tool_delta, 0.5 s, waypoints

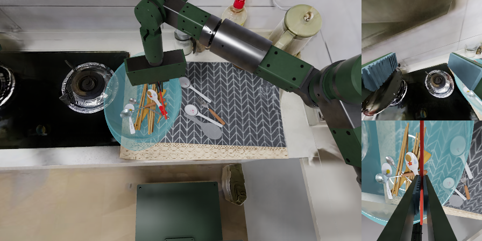R -53 545 278, -1 100 0, 97 1 23, 5. L -366 263 220, -5 36 93, 95 31 -7, 86. Camera 682, 3 96 29, 100 -3 0

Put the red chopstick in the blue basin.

R495426567499500501495 L500500500
